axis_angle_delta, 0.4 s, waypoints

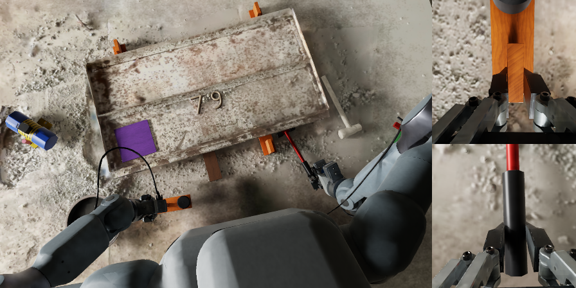R 154 -341 27, 29 8 -95, 27 -96 0, 22. L 157 252 80, -1 -26 -97, -100 4 0, 14. Camera 140 43 1331, 16 -3 -99, -21 -98 0

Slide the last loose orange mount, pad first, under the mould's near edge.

right position: -0.8 -0.1 -0.2; rotation: -0.19 0.91 0.37 0.9; gripper: 0.0
left position: 0.3 -1.0 0.3; rotation: -0.02 0.01 1.00 17.1; gripper: 0.0
